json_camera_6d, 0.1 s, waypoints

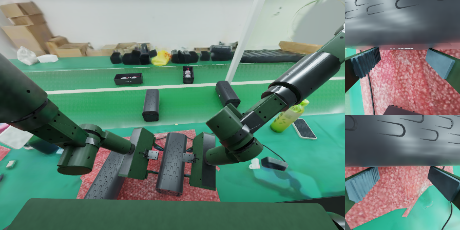R 63 189 463, -27 44 86, 17 -85 49, 86. L -57 185 477, 49 51 71, -14 85 -51, 86. Base. Head 0 46. Camera 527, -1 -70 -71
{"right": {"position": [0.063, 0.189, 0.463], "rotation": [-0.946, -0.282, -0.157, 0.172, -0.852, 0.494], "gripper": 0.086}, "left": {"position": [-0.057, 0.185, 0.477], "rotation": [0.858, -0.156, -0.489, -0.137, 0.848, -0.511], "gripper": 0.086}, "base": [0.000, 0.000, 0.000], "head": [0.001, 0.798]}

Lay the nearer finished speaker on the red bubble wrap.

{"right": {"position": [0.062, 0.194, 0.468], "rotation": [-0.947, -0.280, -0.161, 0.167, -0.852, 0.496], "gripper": 0.086}, "left": {"position": [-0.056, 0.189, 0.482], "rotation": [0.858, -0.153, -0.490, -0.141, 0.848, -0.511], "gripper": 0.086}, "base": [0.000, 0.000, 0.000], "head": [0.000, 0.782]}
